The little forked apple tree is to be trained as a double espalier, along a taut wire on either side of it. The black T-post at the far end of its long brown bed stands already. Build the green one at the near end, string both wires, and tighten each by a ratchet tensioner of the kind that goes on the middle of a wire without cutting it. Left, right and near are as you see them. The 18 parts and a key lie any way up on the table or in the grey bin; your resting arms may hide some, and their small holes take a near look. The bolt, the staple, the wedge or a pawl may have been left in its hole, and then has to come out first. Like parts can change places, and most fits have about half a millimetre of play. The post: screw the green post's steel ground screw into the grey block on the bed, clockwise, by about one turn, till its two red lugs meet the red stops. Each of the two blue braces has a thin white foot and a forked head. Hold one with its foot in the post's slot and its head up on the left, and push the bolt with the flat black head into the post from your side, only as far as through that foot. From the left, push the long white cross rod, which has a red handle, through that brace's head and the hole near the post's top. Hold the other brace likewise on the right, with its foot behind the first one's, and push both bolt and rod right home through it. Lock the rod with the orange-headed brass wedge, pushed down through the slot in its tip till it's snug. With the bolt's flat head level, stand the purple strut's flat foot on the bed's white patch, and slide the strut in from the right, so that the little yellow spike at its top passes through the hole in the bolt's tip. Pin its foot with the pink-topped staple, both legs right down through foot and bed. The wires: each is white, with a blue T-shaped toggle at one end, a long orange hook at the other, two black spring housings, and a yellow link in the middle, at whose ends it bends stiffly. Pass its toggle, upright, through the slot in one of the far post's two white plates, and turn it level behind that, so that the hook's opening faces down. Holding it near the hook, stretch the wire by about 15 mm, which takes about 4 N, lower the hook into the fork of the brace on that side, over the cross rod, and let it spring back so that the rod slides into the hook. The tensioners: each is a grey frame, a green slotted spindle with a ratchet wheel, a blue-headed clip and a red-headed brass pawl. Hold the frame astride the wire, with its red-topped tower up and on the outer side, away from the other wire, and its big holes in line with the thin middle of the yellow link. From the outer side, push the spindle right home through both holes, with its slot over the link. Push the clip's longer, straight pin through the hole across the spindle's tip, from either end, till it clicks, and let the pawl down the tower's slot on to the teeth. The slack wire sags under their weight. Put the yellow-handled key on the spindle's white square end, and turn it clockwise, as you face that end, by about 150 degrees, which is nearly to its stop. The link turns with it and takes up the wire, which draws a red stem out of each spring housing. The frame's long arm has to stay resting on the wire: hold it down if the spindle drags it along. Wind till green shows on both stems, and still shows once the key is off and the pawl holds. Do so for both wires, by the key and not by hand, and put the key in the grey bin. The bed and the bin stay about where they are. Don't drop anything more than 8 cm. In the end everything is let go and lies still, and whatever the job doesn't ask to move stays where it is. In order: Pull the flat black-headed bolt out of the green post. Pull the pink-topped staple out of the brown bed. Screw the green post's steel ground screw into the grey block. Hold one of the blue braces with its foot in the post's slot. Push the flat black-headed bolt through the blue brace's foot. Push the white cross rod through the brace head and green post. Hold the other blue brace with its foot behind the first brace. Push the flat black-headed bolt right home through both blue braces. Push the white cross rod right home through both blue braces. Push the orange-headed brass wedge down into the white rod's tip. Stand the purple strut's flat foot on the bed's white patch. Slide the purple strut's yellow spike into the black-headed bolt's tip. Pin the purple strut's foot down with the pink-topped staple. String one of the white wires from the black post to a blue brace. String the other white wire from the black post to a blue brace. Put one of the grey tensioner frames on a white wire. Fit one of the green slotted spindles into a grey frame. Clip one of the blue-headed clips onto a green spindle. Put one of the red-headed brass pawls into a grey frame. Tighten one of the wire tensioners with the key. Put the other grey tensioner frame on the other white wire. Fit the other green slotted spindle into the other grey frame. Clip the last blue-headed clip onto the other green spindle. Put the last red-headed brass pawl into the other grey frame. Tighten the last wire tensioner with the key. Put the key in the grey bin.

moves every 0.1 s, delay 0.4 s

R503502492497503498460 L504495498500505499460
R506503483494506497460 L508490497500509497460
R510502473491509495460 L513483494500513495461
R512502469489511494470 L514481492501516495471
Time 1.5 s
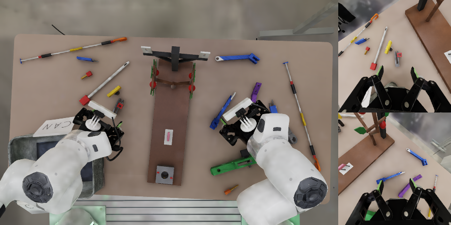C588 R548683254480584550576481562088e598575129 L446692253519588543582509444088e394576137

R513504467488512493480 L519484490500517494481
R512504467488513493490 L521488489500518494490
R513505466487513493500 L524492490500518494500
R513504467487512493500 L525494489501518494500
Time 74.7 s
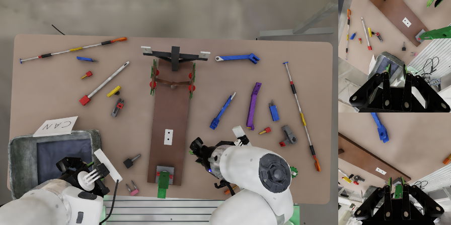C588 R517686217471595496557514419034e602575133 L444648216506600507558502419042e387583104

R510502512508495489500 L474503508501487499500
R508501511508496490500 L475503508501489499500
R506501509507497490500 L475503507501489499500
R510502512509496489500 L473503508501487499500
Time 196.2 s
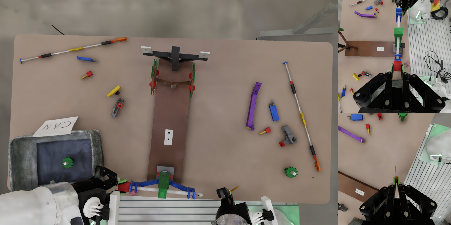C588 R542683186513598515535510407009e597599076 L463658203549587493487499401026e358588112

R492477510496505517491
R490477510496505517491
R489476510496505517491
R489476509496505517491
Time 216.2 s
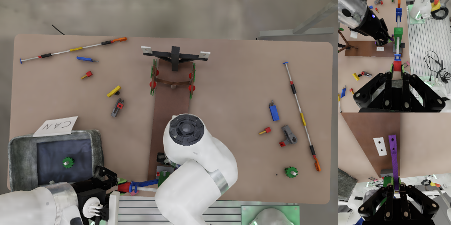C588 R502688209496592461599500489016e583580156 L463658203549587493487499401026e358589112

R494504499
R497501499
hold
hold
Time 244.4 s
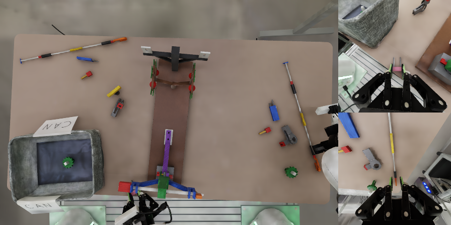C588 R625698219507597475596500527029e600575134 L462708183467573559587499549031e403617067

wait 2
L500495500
L500490500
L499483500
L499480500
L500479500
L500479500
L500486501
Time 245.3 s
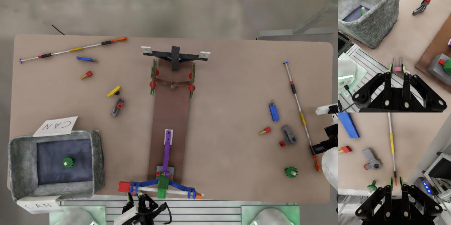C588 R625698219507597475596500527029e600575134 L461705183468574559587499549031e401617066

L500494500
Le501505497
hold
hold
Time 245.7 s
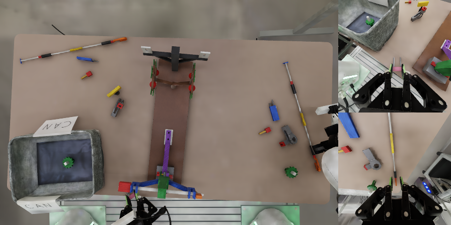C588 R625698219507597475596500527029e600575134 L461698183468574559587499549031e398618066

hold
hold
hold
hold
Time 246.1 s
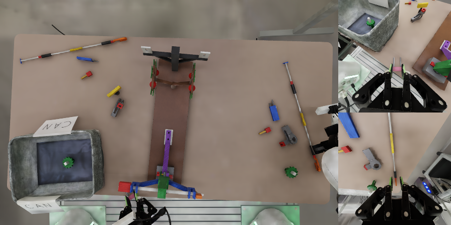C588 R625698219507597475596500527029e600575134 L461698183467574559587499549031e398618065

hold
hold
hold
hold
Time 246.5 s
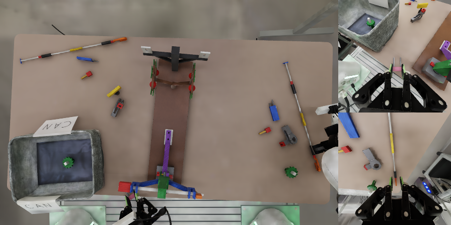C588 R625698219507597475596500527029e600575134 L461697183467574559587499549031e397618065

L500487500498498496490
L500474500496496493490
L500458498493495490490
L499452497492494489490
L499447499492494488490
L499447499492493488490
L499447500492493488490
L499446500492493488490
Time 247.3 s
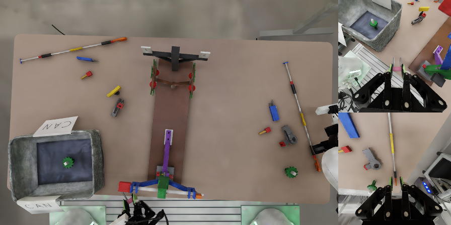C588 R625698219507597475596500527029e600575134 L462683183474582551583492556031e394617066

L501446504492493487490
L503448507492493488490
L511456520491493488490
L516462531491493488490
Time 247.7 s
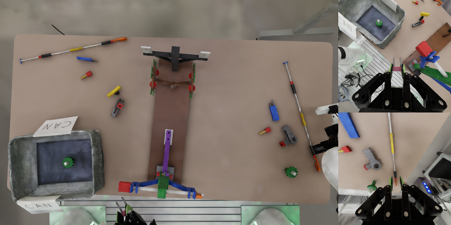C588 R625698219507597475596500527029e600575134 L462658182488592537573483566031e394613069

L519478535492493489490
L518488532493494491490
L518494529495495492490
L518496531495495491490
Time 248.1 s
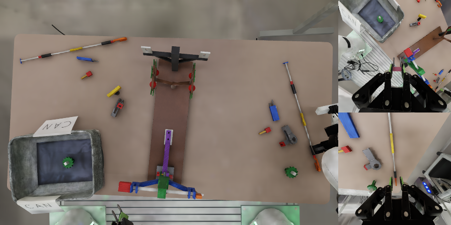C588 R625698219507597475596500527029e600575134 L467640191502597524563480575031e399603077

L517499533494495491490
L518502533494495491490
L511501520497497495490
L511501520497497495490
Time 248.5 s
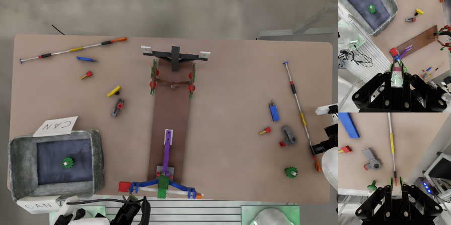C588 R625698219507597475596500527029e600575134 L474637201511598518555479581031e405593089

L514501524496495493490
L518503535494495491490
L510504524496497495490e498486531
L510507519497497495490e496491524
